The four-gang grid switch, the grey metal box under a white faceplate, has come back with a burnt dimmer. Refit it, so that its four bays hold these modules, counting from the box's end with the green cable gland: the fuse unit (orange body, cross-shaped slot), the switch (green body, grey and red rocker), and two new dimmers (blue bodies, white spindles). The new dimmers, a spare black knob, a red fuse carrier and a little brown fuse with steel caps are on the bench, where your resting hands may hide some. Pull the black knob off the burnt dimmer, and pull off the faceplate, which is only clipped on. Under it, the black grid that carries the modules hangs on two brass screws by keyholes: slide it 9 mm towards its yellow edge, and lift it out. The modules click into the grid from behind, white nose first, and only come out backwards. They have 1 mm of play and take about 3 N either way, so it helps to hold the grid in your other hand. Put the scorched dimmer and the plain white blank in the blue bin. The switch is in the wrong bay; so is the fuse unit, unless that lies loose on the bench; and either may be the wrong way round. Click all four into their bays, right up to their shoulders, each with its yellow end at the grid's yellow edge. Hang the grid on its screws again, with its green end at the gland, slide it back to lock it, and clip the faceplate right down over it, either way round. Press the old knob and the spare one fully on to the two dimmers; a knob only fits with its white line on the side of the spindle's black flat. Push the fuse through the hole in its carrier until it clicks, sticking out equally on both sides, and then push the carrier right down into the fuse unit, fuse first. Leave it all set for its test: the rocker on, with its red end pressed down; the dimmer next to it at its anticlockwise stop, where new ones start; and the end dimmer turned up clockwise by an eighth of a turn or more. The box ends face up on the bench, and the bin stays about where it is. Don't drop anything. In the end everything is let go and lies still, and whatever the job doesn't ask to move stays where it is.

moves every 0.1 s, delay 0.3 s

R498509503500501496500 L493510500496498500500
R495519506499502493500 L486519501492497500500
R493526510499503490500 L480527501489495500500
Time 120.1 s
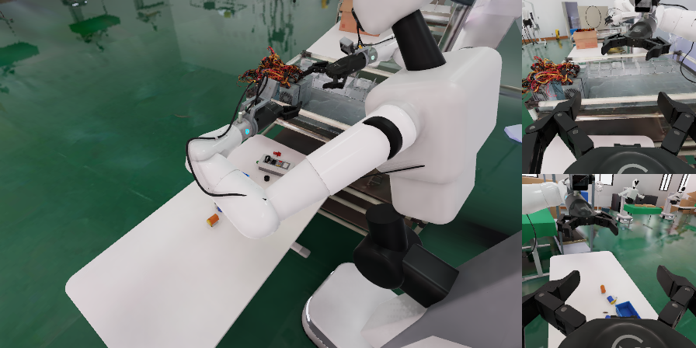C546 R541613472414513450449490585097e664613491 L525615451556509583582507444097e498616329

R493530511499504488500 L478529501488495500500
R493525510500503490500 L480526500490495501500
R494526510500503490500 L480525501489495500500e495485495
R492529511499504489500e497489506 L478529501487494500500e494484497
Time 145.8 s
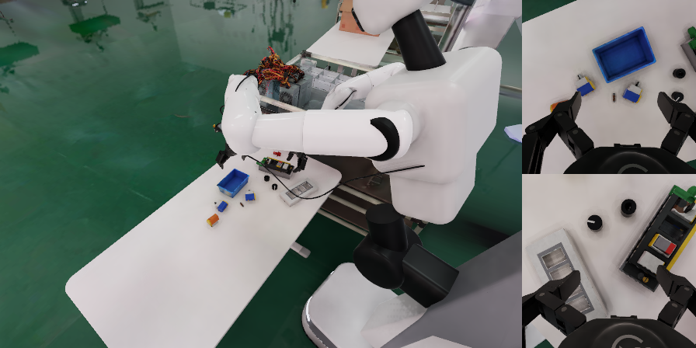C546 R532730481458591494488500599096e626619493 L468696451483595525584501554097e490595375

R484501522501516501500e489512490
R490503511501510501500e492511491
R492504507500509501500
R492504509500510501500
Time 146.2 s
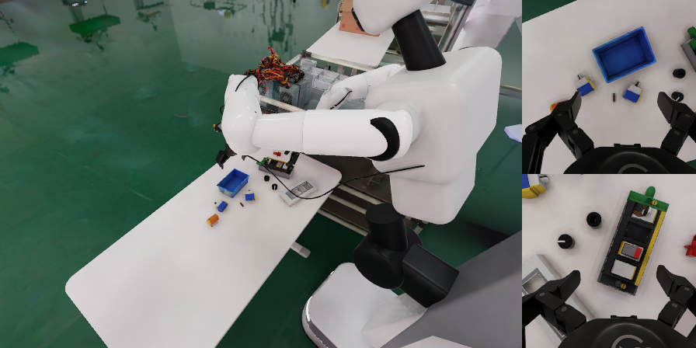C546 R527730491458591504510500599096e623620491 L468696451483595525584501554097e490595375

R492504507501509500500
R494504504501507500500
R495502501500503500500
R496503501500503500500
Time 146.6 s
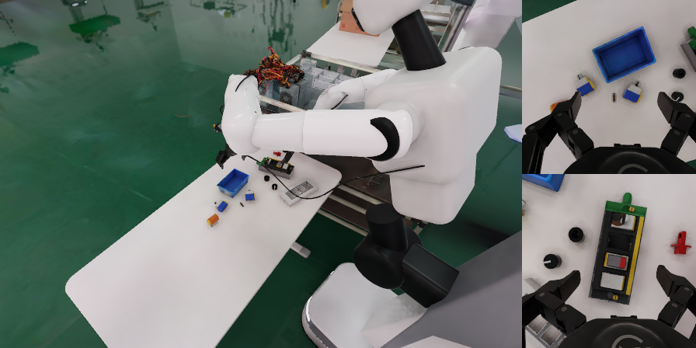C546 R524731496458590512526500597096e620623488 L468696451483595525584501554097e490595375

R495503503500506501500
R494503502500506501500
R496504502500506500500
R495503502500505500500
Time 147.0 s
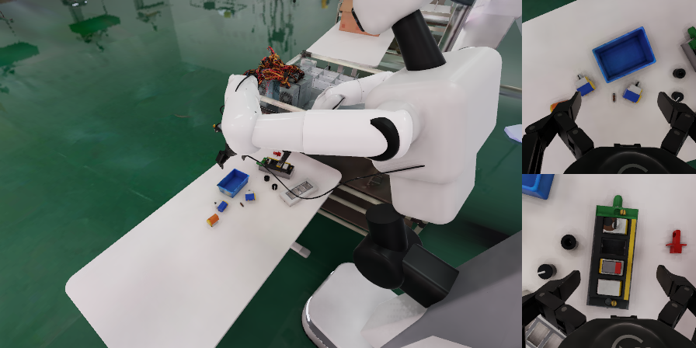C546 R522732499459590515533499594096e617625486 L468696451483595525584501554097e490595375

R497502499
R499501498
R500501498
R499500498
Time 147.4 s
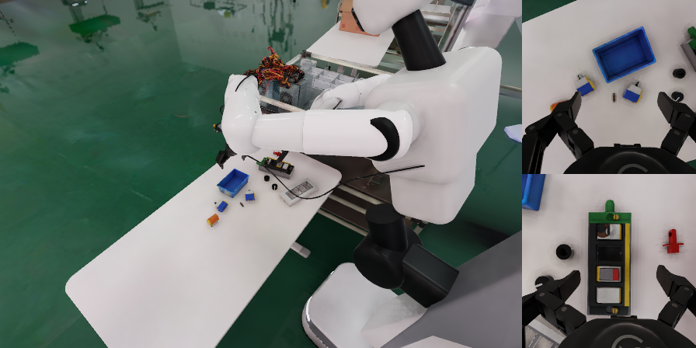C546 R520733500460590519541499591096e615626484 L468696451483595525584501554097e490595375

R499500498
R499500498
hold
hold
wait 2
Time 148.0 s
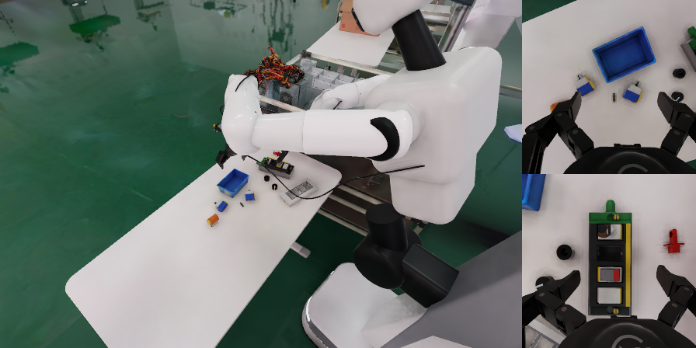C546 R520733500460590519541499591096e615627484 L468696451483595525584501554097e490595375

R499508499501499501500
R499515498
R501512497
R499508499
R497509501
R499508500
R499506499
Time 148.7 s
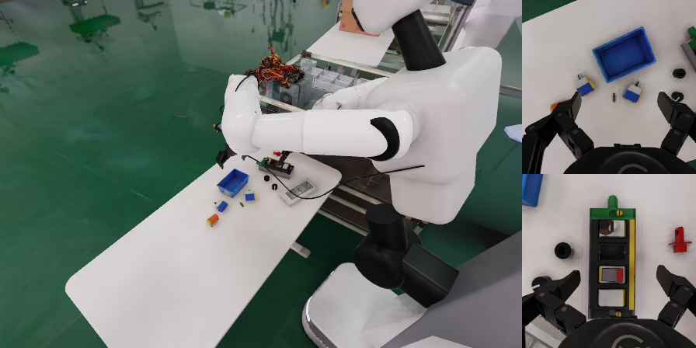C546 R520737499459589519540499592096e615629482 L468696451483595525584501554097e490595375

R498507500
R499508500
R499508500
R499507500
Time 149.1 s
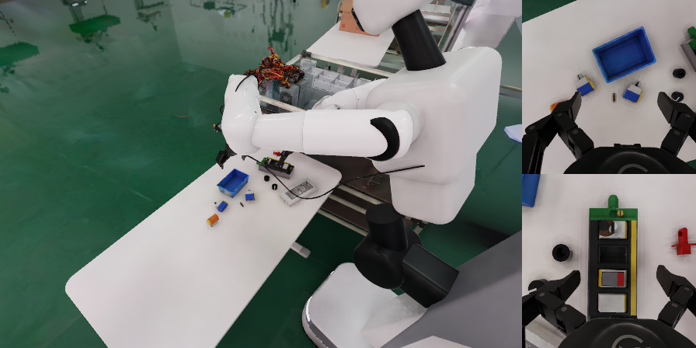C546 R519740500459589519540499592096e614630481 L468696451483595525584501554097e490595375

R499508500e496498500
R499505499e496496502
R498501501500500500460
R498499501500500500460
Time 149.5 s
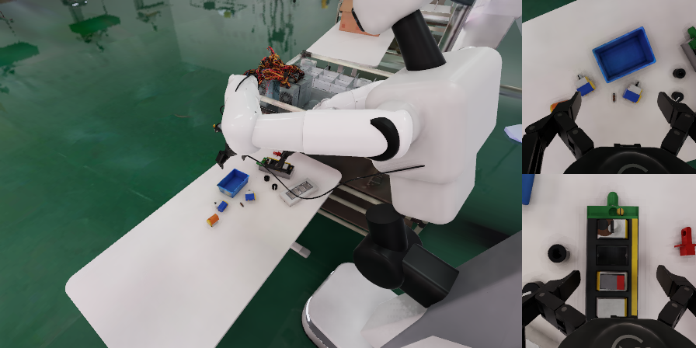C546 R519743500459589519540499592096e613630480 L468696451483595525584501554097e490595375

R499499501500500500463
R501500502500500500482
R501500502500500500485
R500500502500500500485
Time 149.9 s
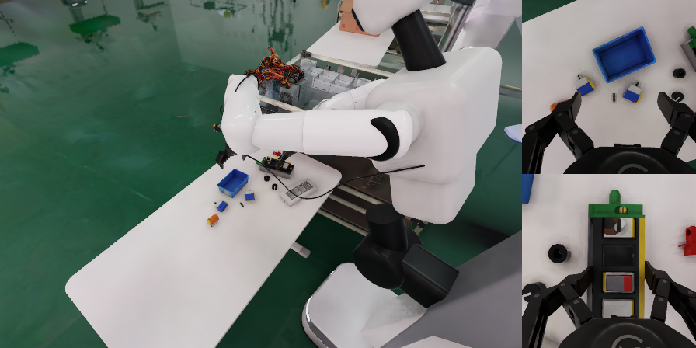C546 R518744499459589519540499591065e612630480 L468696451483595525584501554097e490595375

R500500502500500500485
hold
hold
hold
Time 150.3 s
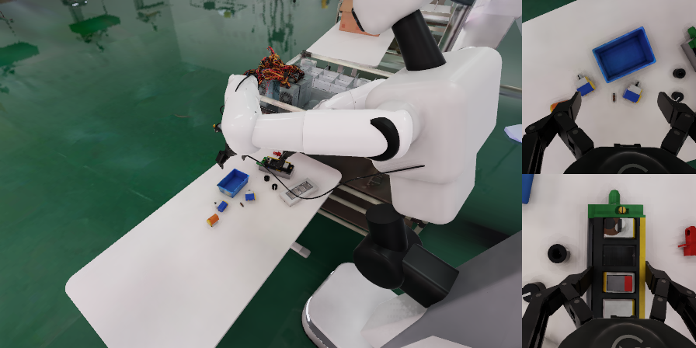C546 R518744500459589519540499592064e612629480 L468696451483595525584501554097e490595375

hold
R500499501
R500498501
R499498502
R498497501
R498496500
R498495499
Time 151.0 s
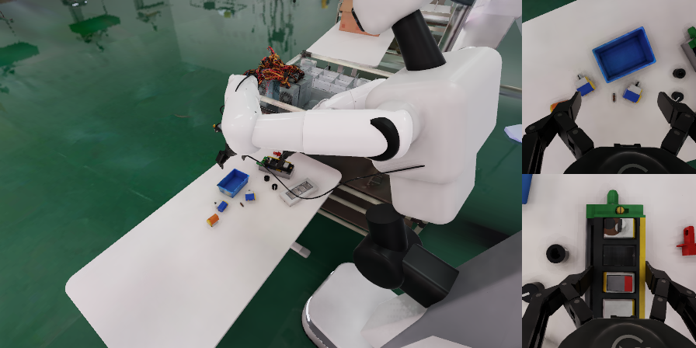C546 R519743500459589519540499591064e612629481 L468696451483595525584501554097e490595375

R498494500
R498492501
R498494501
R498497501
